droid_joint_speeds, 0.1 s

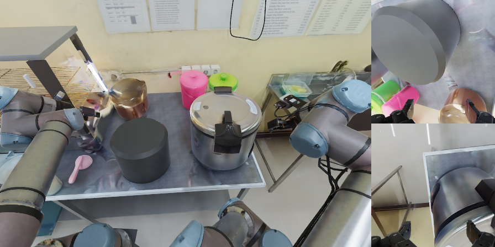R joints 44 -127 111 -94 -71 -42, 368 -373 421, 46 0 -89, 0 100 0, 87. L joints 109 -103 112 -125 -123 13, 461 455 375, 53 -40 -75, 13 91 -39, 80. Camera -85 -9 916, 69 3 -72, 4 -100 0

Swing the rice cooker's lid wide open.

[0.00, 0.00, 0.00, 0.00, 0.00, 0.00, 0.01, -0.34, 0.32, -0.17, -0.66, -0.33, 0.51, 0.09]
